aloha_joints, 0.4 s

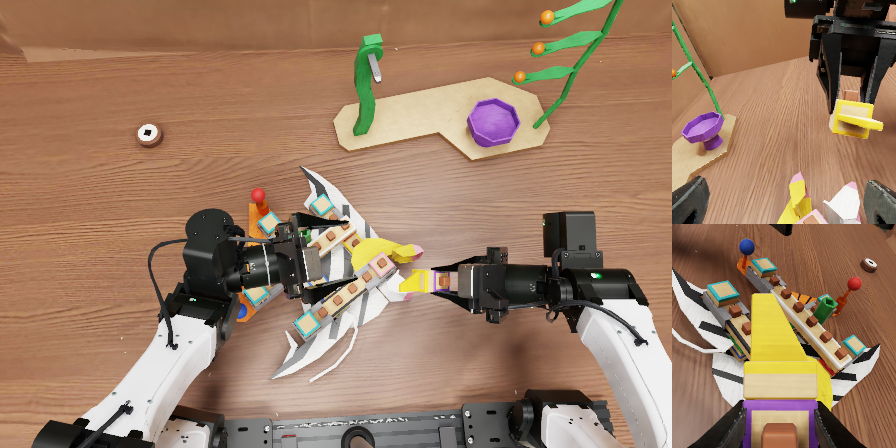R joints -2 65 35 -43 -64 -90, 208 -114 172, 21 87 -44, 94 -7 32, 31. L joints -15 73 26 28 65 34, 248 25 215, 16 -98 -14, -95 -11 -28, 76. Camera 44 46 888, 34 -2 -94, -6 -100 0
[-0.256, 1.281, 0.458, 0.497, 1.129, 0.596, 0.81, -0.035, 1.137, 0.607, -0.746, -1.113, -1.577, 0.33]

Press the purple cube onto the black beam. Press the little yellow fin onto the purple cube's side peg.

[-0.085, 1.294, 0.569, 0.238, 1.163, 0.681, 0.81, 0.073, 1.012, 0.621, -0.581, -0.964, -1.224, 0.00]
